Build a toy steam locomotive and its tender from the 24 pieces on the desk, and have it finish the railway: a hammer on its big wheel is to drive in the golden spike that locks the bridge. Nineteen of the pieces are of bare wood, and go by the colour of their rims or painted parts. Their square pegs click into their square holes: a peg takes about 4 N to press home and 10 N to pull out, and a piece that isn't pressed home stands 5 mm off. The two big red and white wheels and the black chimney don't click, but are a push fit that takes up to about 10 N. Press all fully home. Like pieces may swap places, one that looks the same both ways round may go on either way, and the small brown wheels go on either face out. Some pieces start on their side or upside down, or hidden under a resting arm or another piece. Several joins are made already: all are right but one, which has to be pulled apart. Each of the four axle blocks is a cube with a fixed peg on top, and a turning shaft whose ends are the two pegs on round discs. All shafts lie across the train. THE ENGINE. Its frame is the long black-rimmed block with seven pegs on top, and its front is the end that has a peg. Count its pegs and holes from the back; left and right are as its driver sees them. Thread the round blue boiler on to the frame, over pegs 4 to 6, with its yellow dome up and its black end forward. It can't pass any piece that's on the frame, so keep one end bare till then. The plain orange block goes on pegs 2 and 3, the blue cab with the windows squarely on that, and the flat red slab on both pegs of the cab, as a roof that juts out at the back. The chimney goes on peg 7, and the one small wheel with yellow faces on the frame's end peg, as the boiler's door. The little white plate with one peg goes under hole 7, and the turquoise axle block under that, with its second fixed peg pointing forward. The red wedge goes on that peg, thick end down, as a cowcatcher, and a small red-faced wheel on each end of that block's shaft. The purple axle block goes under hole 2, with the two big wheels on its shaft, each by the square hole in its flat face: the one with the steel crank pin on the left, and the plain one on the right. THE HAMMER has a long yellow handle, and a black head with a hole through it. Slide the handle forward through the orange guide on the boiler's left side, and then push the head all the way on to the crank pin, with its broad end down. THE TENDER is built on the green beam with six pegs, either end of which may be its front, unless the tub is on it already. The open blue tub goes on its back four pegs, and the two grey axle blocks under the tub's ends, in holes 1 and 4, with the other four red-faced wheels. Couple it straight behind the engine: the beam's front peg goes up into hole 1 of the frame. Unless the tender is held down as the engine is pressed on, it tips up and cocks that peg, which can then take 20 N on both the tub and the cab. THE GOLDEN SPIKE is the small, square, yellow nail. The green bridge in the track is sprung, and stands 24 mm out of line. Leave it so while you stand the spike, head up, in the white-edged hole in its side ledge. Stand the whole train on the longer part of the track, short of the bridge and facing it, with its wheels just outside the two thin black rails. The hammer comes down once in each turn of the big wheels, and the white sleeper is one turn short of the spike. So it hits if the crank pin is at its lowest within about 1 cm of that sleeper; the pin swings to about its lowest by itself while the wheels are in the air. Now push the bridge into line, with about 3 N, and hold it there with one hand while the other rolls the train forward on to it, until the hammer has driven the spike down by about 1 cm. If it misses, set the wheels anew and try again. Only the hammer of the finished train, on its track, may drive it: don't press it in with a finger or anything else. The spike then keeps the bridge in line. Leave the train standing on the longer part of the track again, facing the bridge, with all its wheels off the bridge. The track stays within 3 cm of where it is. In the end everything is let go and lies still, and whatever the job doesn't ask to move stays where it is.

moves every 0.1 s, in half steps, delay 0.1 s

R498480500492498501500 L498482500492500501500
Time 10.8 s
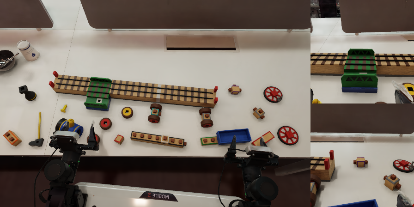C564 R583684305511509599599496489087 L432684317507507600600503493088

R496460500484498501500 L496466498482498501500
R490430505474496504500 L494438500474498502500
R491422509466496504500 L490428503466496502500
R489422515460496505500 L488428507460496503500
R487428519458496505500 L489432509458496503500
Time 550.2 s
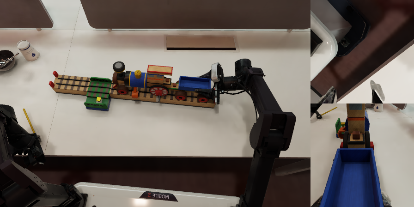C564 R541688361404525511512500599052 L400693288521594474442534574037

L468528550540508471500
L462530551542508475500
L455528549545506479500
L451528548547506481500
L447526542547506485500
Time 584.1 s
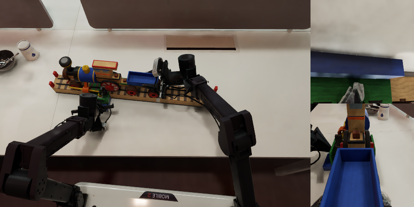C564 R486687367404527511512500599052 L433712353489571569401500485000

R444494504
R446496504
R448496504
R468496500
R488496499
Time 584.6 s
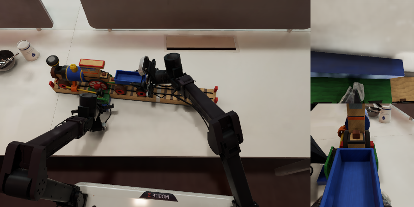C564 R474687368404527512512500599052 L433712353489571569401500485000

R520498495
R540498493
R553500490
R559500490
R559498488
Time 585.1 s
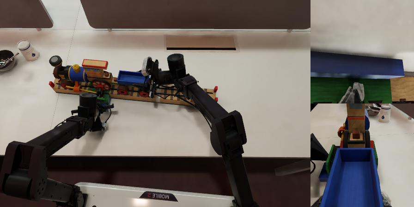C564 R480687367404526512512500599052 L433712353489571569401500485000

R557500490
R557500490
R559500490
R561500490
R561500490
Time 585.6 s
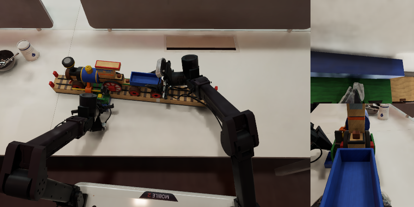C564 R492687366404526511512500599052 L433712353489571569401500485000

R561500490
R559500490
R559500490
R559502490
R561500490
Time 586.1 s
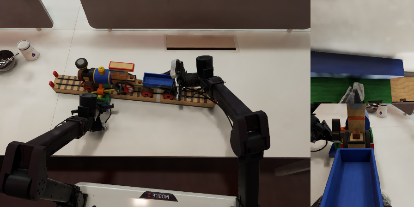C564 R505687365404526511511500599052 L433712353489571569401500485000

R561502490
R559502490
R559502490
R559502490
R559502490500500498490
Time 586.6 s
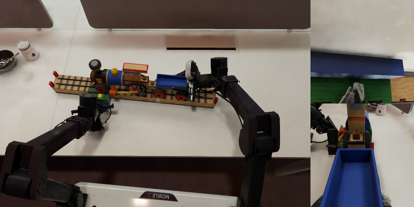C564 R519687364404525511511500599052 L433712353489571569401500485000

R557502490
R555502490
R536500493
R532500494
R532500498
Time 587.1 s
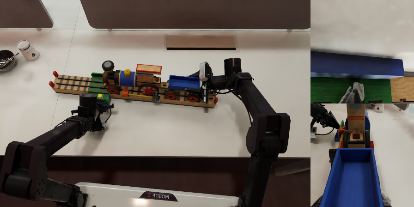C564 R531688362404526511512500599052 L433712353489571569401500485000

R532502496
R524500496
R520500497
R516500497
R518500497
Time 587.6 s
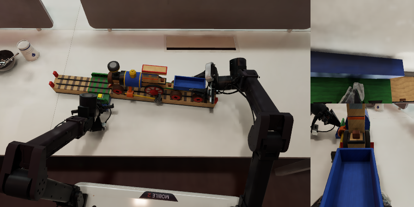C564 R536688362404527511512500599052 L433712353489571569401500485000

R516500497
R516500497
R516500497
R512500497
R506500498
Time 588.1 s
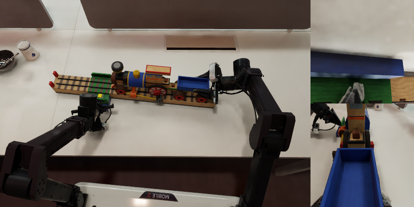C564 R540688361404527511512500599052 L433712353489571569401500485000

hold
hold
hold
R500500500498498502527 L499490482500500500540
R500500500498498502527 L497482464500500500540
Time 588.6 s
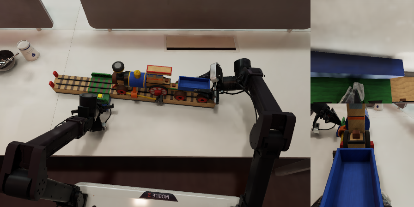C564 R540688361404527511511500599053 L433712353489571570401499485005

R500498498500500502523 L498480448496502498530
R498482500502500506505 L501490436486504497510
R502458500505500508500 L502498442466504498500
R508440495502498506500 L502510448450502502500
R512430493 L503496464440502498500
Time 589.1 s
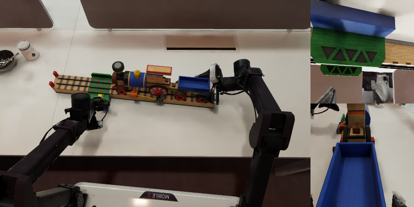C564 R541688361405528511511500599077 L432696351490565575401502485039

R511430489 L504488470434502497500
R508440473498500500500 L501486460429502495500
R503442460496500494500 L498490446427502495500
R500456448497500488500 L497504434438500497500
R498476446497500486500 L499520428448500498500
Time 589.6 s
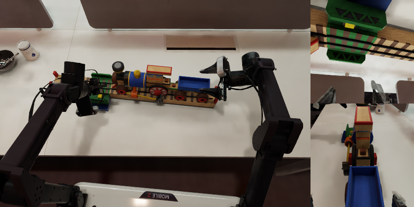C564 R543673357405530510511500599077 L433680355494583555401502485039

R497490454497500486500 L499528430454500499500
R497494464497500488500 L497526438460500499500
R498496476499502492500 L498530442466500498500
R499498480500500494500 L498536446468500500500
R499498482500500494500 L498540450470500500500
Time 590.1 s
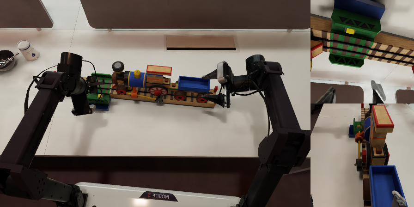C564 R543670348408538511511500599077 L433676352495589546401502485039

R499496482 L499538452472500500500
R499496482498500494500 L499540452472500500500
R499496482 L501538452472500500500
R499498480498500494500 L499532458476500502500
R499498482 L498524468482500501500
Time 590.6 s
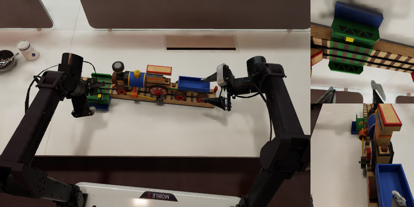C564 R543669344409541510511500599077 L433679349495591540401501485039

R499498490 L498514478488500501500
R500500496 L499508486494500500500
L499504492
hold
hold
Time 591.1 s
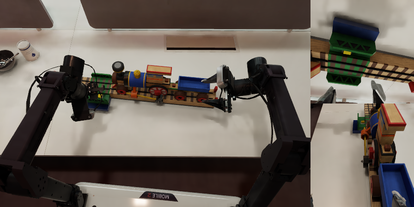C564 R543669343410542510511500599077 L433681346495594535401500485039

hold
hold
hold
hold
hold
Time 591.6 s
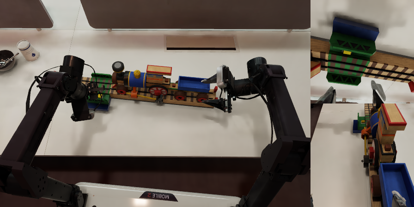C564 R543669343410542510511500599077 L433681346495594535401500485039

hold
hold
hold
hold
hold
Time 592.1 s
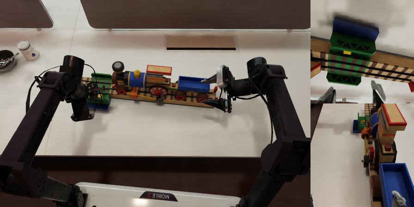C564 R543669342410542510511500599077 L433681346495594535401500485039

hold
hold
hold
hold
hold
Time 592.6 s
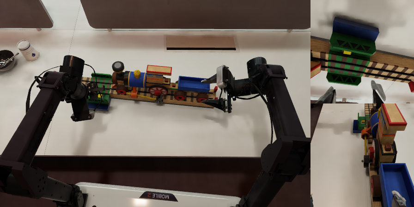C564 R543669342410543510511500599077 L433681346495594535401500485039

done
